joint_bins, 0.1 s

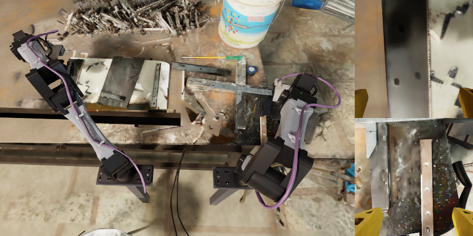R joints -31 63 46 -49 -11 -20, 227 -322 102, 44 -5 -90, -15 -99 -2, 68. L joints 43 135 122 -61 18 40, 418 536 67, 40 -4 -91, -1 -100 4, 92. Camera -197 25 803, 48 0 -88, 3 -100 1

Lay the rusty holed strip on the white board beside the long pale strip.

125 129 123 134 127 126 179 128 128 129 128 128 128 254
